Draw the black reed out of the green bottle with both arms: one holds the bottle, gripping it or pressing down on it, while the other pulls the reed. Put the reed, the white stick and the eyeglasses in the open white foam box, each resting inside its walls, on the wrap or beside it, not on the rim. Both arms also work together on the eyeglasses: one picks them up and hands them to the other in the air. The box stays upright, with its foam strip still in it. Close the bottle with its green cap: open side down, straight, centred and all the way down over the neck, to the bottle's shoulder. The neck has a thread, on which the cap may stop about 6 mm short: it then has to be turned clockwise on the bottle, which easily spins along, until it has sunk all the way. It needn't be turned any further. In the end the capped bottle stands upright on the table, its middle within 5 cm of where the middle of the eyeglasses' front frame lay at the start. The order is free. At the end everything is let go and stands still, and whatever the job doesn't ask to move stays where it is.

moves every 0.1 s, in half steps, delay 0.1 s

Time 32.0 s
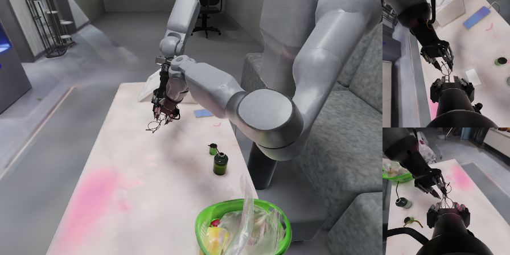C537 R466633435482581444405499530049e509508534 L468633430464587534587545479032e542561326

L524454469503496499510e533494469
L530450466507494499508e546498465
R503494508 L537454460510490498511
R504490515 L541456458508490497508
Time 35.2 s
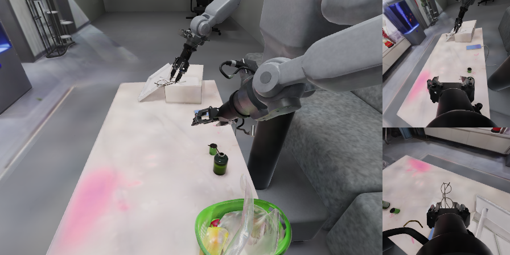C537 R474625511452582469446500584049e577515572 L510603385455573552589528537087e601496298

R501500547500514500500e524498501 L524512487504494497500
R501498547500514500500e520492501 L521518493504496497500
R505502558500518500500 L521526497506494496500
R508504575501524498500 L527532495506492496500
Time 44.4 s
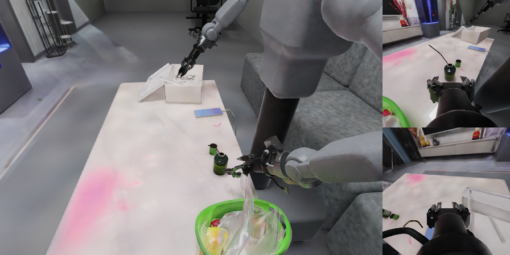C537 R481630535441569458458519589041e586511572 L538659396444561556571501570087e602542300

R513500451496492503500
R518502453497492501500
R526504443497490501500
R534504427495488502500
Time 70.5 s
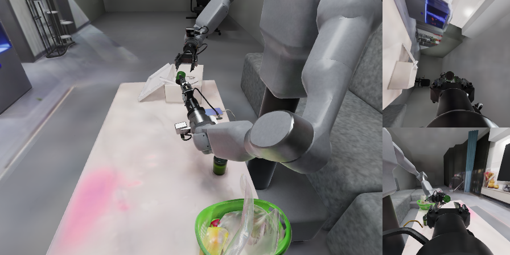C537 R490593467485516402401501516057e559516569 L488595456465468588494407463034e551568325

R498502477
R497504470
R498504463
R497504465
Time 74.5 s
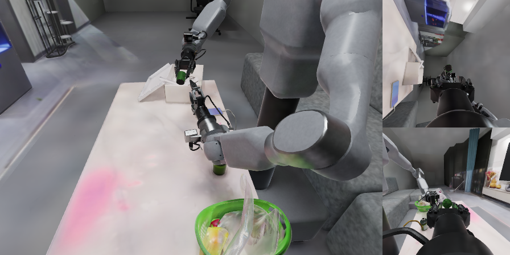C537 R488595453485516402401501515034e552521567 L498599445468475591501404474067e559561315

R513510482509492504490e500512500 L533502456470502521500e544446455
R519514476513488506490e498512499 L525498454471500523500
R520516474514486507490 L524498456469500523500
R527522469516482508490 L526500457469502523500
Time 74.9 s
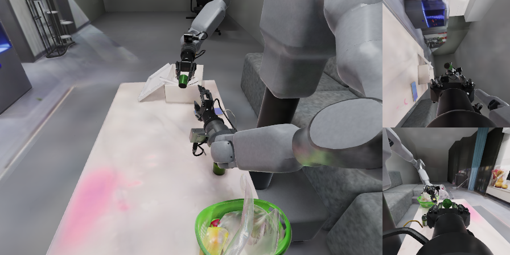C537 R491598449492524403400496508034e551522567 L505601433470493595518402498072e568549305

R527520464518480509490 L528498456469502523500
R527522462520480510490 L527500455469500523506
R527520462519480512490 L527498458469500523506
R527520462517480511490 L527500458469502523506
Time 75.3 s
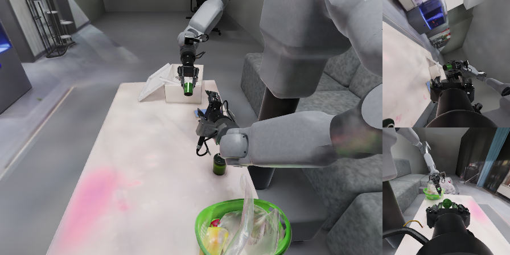C537 R496603443502536407401490495034e547523565 L509602424471509595532407518074e576537299

R527520462517480511490 L528498456470502521500
R528522465520480510490 L526500457470500521500
R528522465520480510490e469512482 L527500458469500523500
R529522463519480512490e468514480 L529498459469502523505
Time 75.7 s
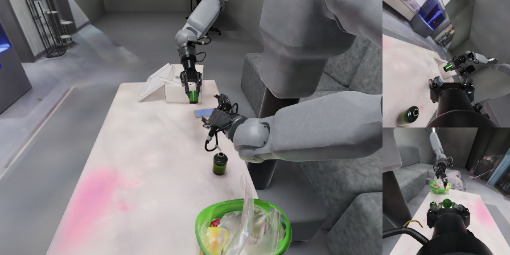C537 R503609435512551415404484477034e540524561 L515603413468528590548423541080e588524296

R532522462517480511490 L529498459469502523505
R534522463518480509490 L527500460471500523505
R528522465520480510490 L527500458472500522500
R530524466520480510490 L530502457470502521500
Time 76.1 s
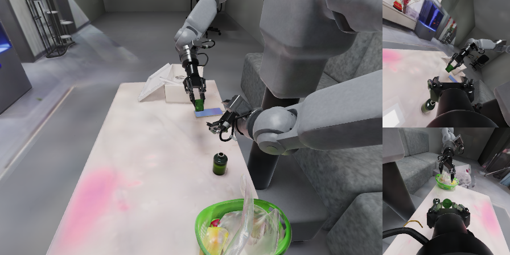C537 R508614428519563425410481461034e531526556 L520604403462543582560444557085e599513296

R530524466520480510490 L527502458470500521500
R532524467520480510490 L529510463471500519500
R530524466520480510490 L534520468473500518500
R531524468520480510490 L535536475477500515500
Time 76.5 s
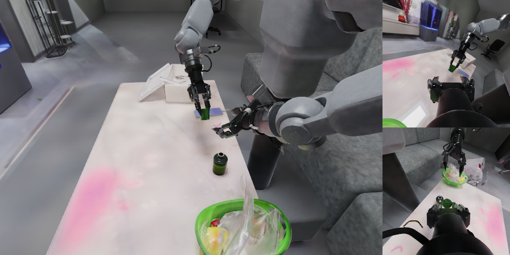C537 R514620421524575438418482446034e520527546 L525606394455554571568469567085e608503298

R529524468520478510490e449512437 L538552481479500512500
R528522471518482509490e455512438 L538560492484502510500e470510492
R520520472514486507490 L537566498490502506500e461526488
R516518481513486506490 L530562497492500503500
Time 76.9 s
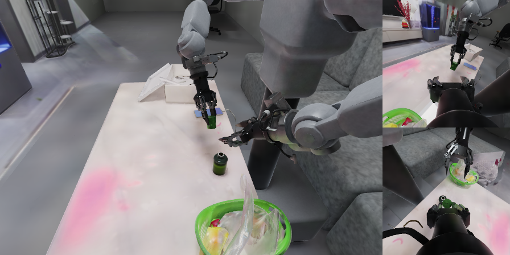C537 R520624414526584452427485433034e510528533 L531616390449558563571486569085e607502298

R512520484513488506490 L528564498493500501500
R512522486513490506490 L528568502494500504500
R514524485513488506490 L530574502494500504500
R509516491510492507490 L526552502
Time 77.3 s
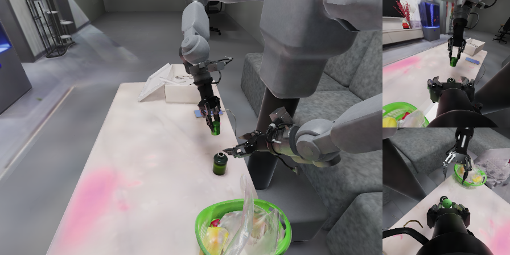C537 R523628410527588461433488427034e504528523 L534627390447559560571492570085e601510296

R509520491510492507490 L521554503496500500500
R514528489513488506490 L517564506494500504500
R518534486514486507490 L523574511495502502500
R507522495509494504490 L516546503
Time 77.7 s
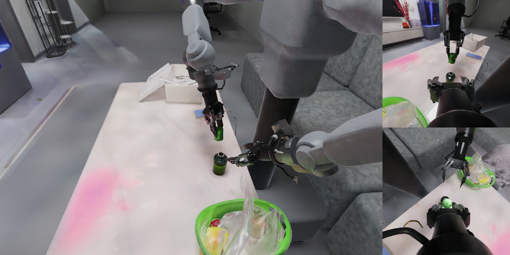C537 R527633407525593471441491420034e499529512 L538640391445561558571497571085e594521296

R506522496507494504490 L510542507497500501500
R509528495511492505490 L506548510
R514528494511490505490 L511548514497502501500
R506520496507494504490 L506532505
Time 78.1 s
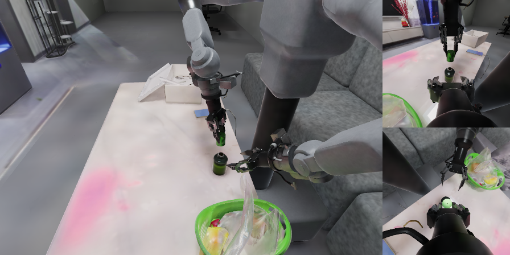C537 R529638405523595479446494416034e497530503 L540650393445561557571499571085e590530297

R503518499505498503490 L504526506
R503518499505496503490 L501526507
R504518500505496503490 L501524507
R503514499505498503490 L500520504497500501500
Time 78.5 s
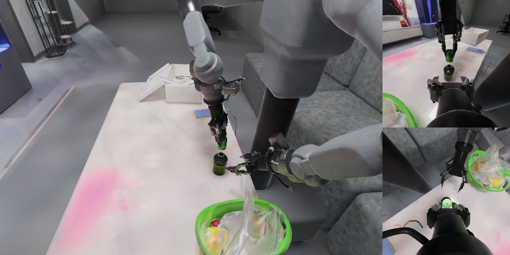C537 R531641404522596483449496414034e496531497 L540655394445561557571500570085e588536298

R504512502504498502490 L500516504
R503512499504496502490 L500514509e505516504
R502512501 L496512507e505516504
R503510499504498502490e502514492 L494510508
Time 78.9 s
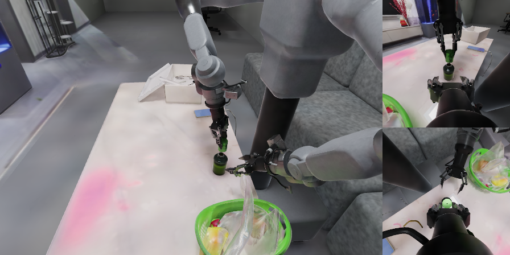C537 R531643404521597486451498413034e496532494 L540658395444562556571501570085e587539299

R501508503 L496508507
L499506502
hold
hold
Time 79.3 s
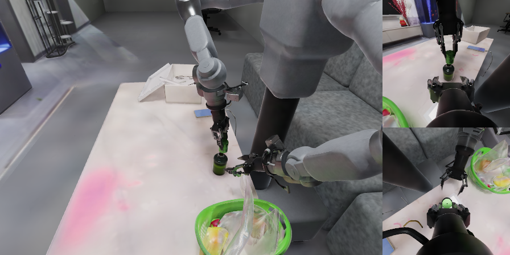C537 R532645404521597487452499413034e496533493 L539659396444562556571501570085e587541299

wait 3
L496504505
L491508509
L481518515
L474524521
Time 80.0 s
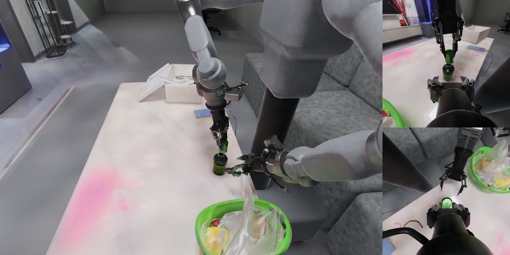C537 R532645404521597487451499413034e496533493 L538660398445562556571500570085e586543300

L470526525499500502494
L473524523499500502494
L478522518
L485514508
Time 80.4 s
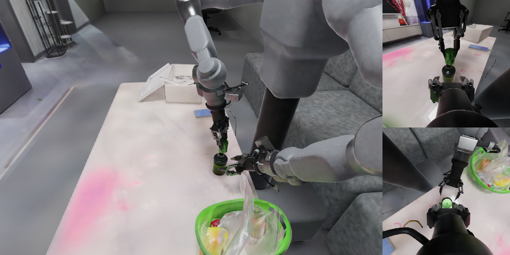C537 R532645404521597487451499413034e496533492 L533665402444562556571501570081e583549302

L488510507
L488510507
L487510509
L489510508
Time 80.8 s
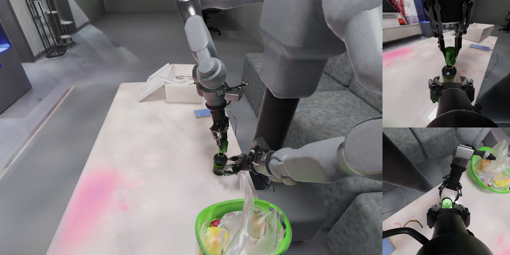C537 R532645404521597487451499413034e496533492 L531668404444562556571501570080e581552304

L489508508
L489508508
L490508506
L494506504
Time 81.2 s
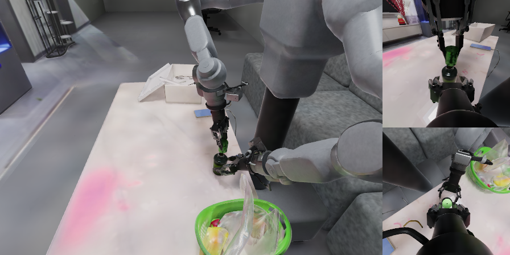C537 R532645404521597487451499413034e496533492 L529670406444562556571501570080e580554305

L496502500500500500460
L496500500500500500460
L497500501500500500460
L498500499500500500460
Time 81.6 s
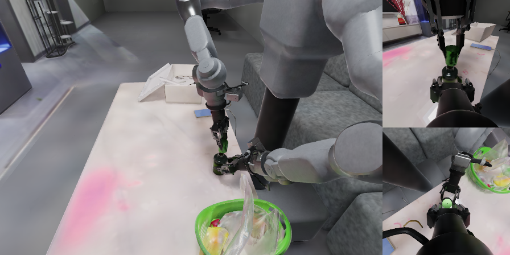C537 R532645404521597487451499413034e496533492 L529670406444562556571501570058e580555306

L498500499500500500460
L498500499500500500460
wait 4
R500502500
R498506499
R496510500
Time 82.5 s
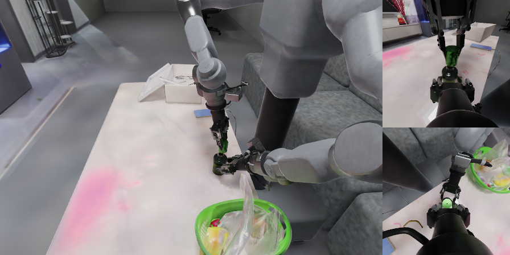C537 R532645404521597487451499413034e496534492 L529670406444562556571501570058e579555306

R494512499
R496514500
R497516501e506522505
R501512503e507522508
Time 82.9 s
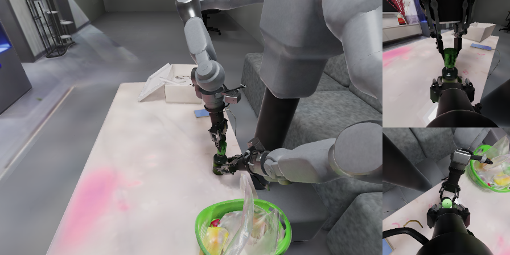C537 R530647404521597487451499413034e496535492 L529670406444562556571501570058e579555306

R502510501
R498512499
R500510500
R502510501
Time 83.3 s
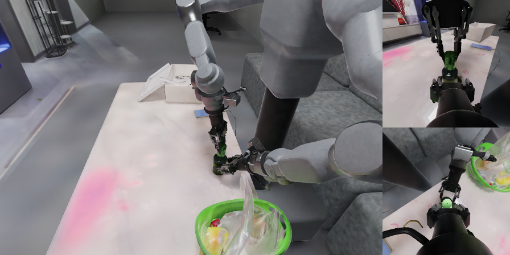C537 R530649404521597487451499413034e497538493 L529670406444562556571501570058e579555306

R502510501e506520505
R501510503e507522508
R503508499
R501508498
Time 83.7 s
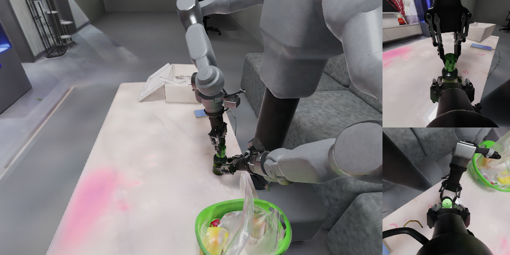C537 R530651404520597488451499413034e498541493 L529670406444562556571501570058e579555306

R501508498
R501508498
R503508499
R501508498e508520506
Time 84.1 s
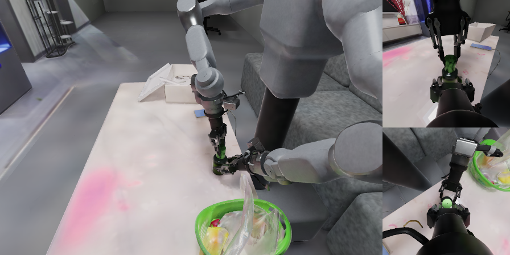C537 R530653404521597488451499413034e499542493 L529670406444562556571501570058e579555306

R500500500
hold
R500500500
hold
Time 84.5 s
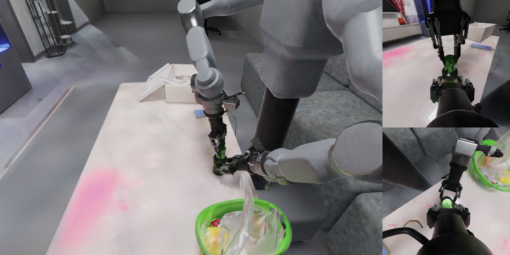C537 R530653404521597487451499413034e499544495 L528670406444562556571501570058e579555306

R499500502500516500490
R499504502500532500490
R502506501500540500490
R503508499500540500490
R502506501500538500490
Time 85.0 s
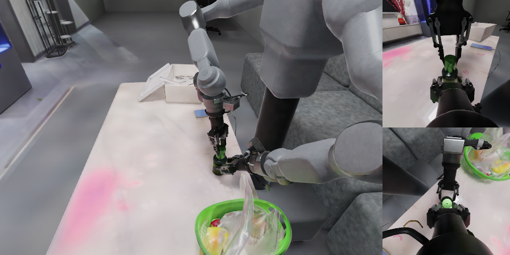C537 R530653404518597483432500427034e501545497 L528670406444562555571501570058e579555306

R498502504501534503490
R496498507501536503490
R498496508501536503490e488438465
R499500506501536503490e494464477
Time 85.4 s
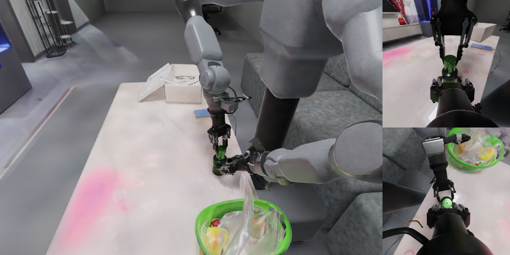C537 R530653404512597479413500450034e495529489 L528670406444562555571501571058e580555306

R499504502499536502490
R501508503500538500490
R501508503500540500490e503514504
R501506503500538500490e504518506
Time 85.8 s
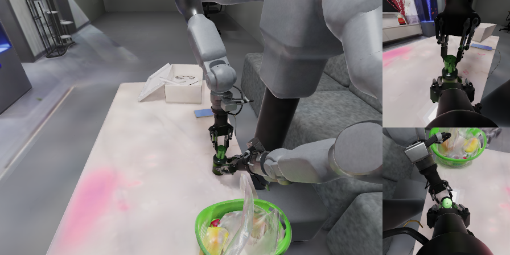C537 R530653404505597476403499477034e495527488 L528670406444562556571501570058e579555306

R500504504500536500490
R502500505500540500490
R503500504500540500490e503516504
R504504502500538500490e501506489
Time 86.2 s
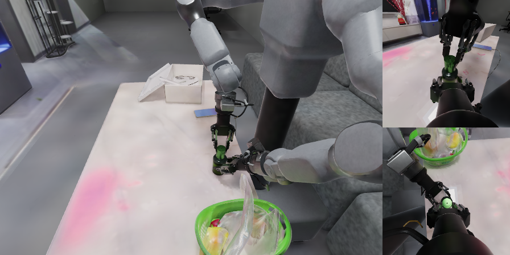C537 R529653405497597476400499506034e496533491 L528670406444562556571501570058e579555306

R500506500500538500490
R502508501500538500490
R502508501500540500490
R503508499498540499490
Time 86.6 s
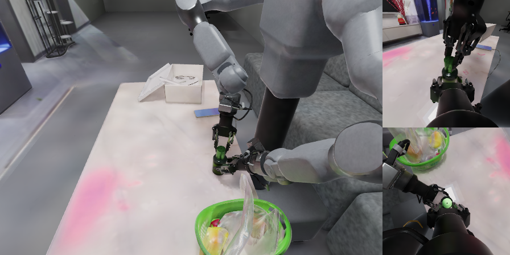C537 R529654405490597478406498534034e497538490 L528670406444562556571501570058e579555306

R504504500498540499490
R504502502501540498490
R504502502501540498490e528564520
R504506502500538500490e534572521
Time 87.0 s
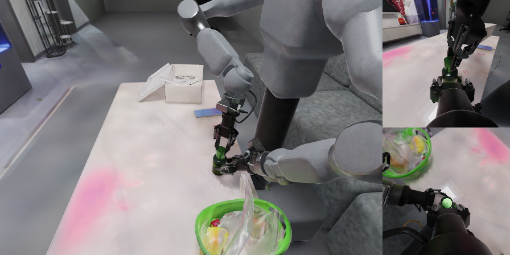C537 R529654405484597481420498559034e500546491 L528670406444562555571501571058e579555306

R504508500499540497490
R503508499499540497490
R503506499499540497490
R504502500500540500490
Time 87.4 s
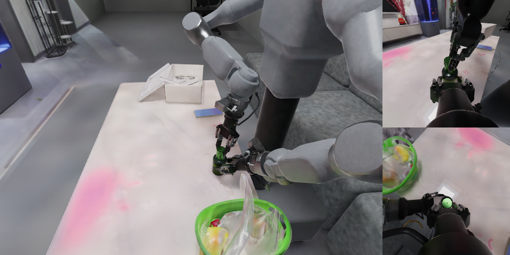C537 R529654405479597486440498580034e505557493 L528670406444562555571501571058e579555306

R504502500500540500490
R504502500499540497490
R504506500499540497490
R504508500501522498490
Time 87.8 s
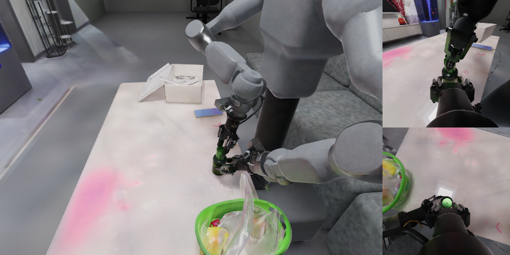C537 R529654405476597493466499594034e509563491 L528670406444562555571501571058e579555306

R503510499
R503510499
R504506500
R504500500
R504498500
R500500500
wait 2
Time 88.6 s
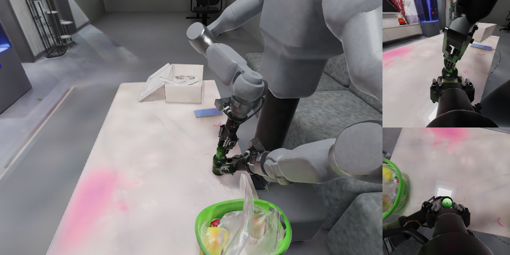C537 R529654405476597495472498596034e510565490 L528670406444562555571501571058e579555306

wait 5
R500500500500500500525
R500500500500500500525
R500500500500500500522
R499500502502500501507
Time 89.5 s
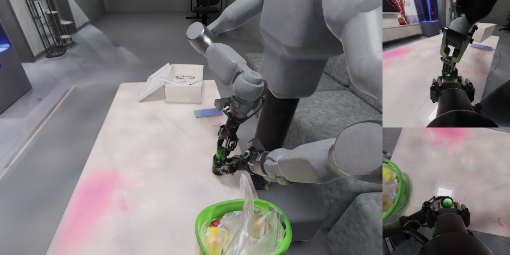C537 R530654405476597494472499596055e510565490 L528670406444562556571501570058e579555306

hold
hold
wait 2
R496490498499498502500
R493480496498496504500
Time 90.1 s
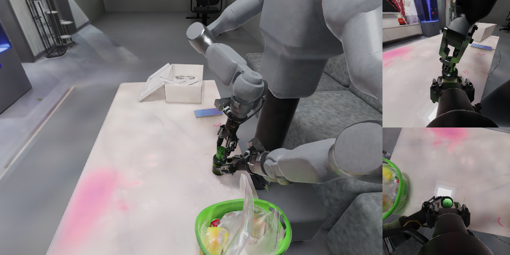C537 R529654405476597495472498596058e509564490 L528670406444562556571501570058e579555306

R482460500497494505500
R474448503496492507500e468446506
R471442515496488507500e462432519 L497492501
R471440528496484509500 L493486501
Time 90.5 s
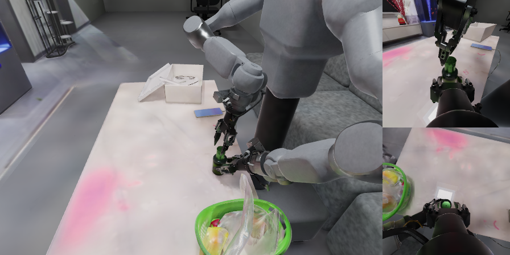C537 R526646406473596492467499594058e506558491 L528670406444562555571501570058e579555306

R478454527497488505500 L491482500
R481460533497488505500e479438539 L484472501
R478458545497486505500e479424552 L477464502
R475458555497484505500 L472458502
